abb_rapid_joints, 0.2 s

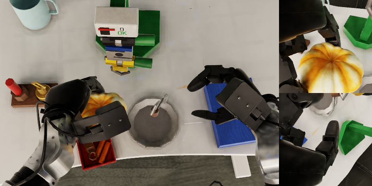R joints 6 -16 3 -30 -20 39 23, 261 -89 143, 7 84 -54, 100 -8 0, 38, tips 2 58 132, 0 107 127, -44 44 62. L joints -23 44 -48 -4 9 33 4, 292 100 73, -7 -31 -95, -97 23 0, 80, tips 9 -30 132, 9 -124 135, -33 -36 59. Camera 65 55 777, 34 -6 -94, -18 -98 0
T_ROB_R: MoveAbsJ [5.7,-16.0,3.5,-30.0,-20.2,38.9,22.9], vmax, fine, tool0;
T_ROB_R: g_MoveTo 38.2;
T_ROB_R: Set_thumb [1.9,58.3,132.2];
T_ROB_R: Set_index [-0.1,106.8,127.3];
T_ROB_R: Set_middle [-43.6,44.4,62.2];
T_ROB_L: MoveAbsJ [-23.0,43.9,-47.8,-4.4,9.4,32.9,4.0], vmax, fine, tool0;
T_ROB_L: g_MoveTo 80.4;
T_ROB_L: Set_thumb [8.8,-30.5,132.2];
T_ROB_L: Set_index [9.3,-123.8,135.4];
T_ROB_L: Set_middle [-32.7,-36.3,58.9];

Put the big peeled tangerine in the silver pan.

T_ROB_R: g_MoveTo 44.4;
T_ROB_R: Set_thumb [2.0,58.8,132.2];
T_ROB_R: Set_index [0.0,106.3,127.2];
T_ROB_R: Set_middle [-43.6,44.4,62.0];
T_ROB_L: MoveAbsJ [-23.8,36.2,-53.0,-4.4,13.7,39.4,7.3], vmax, fine, tool0;
T_ROB_L: g_MoveTo 37.1;
T_ROB_L: Set_index [9.2,-124.4,135.3];
